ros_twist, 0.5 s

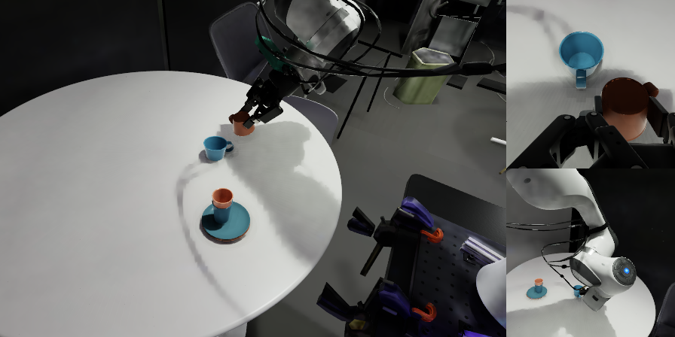R 629 -174 76, 48 44 -76, 70 -72 3, 48. Camera 338 429 519, 28 -68 -68, -88 -46 10

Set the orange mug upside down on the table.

twist: {linear: {x: 0.009, y: -0.006, z: -0.025}, angular: {x: 0.27, y: -0.27, z: -0.08}}
gripper: {position: 0.038}
